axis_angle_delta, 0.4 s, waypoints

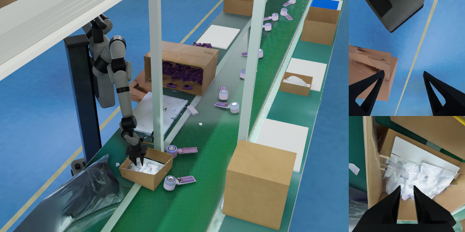R 24 -635 41, 5 -13 -99, 87 -48 11, 30. L 111 421 7, 0 1 -100, -82 57 0, 89. Base. Camera -434 -2118 1449, 33 74 -58, 91 -40 0

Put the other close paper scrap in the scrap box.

right position: 0.3 0.5 0.2; rotation: 0.82 0.15 0.55 1.1; gripper: 3.2
left position: 0.0 0.0 0.0; rotation: -0.07 -0.14 -0.99 0.1
base: 0.0 0.0 0.0
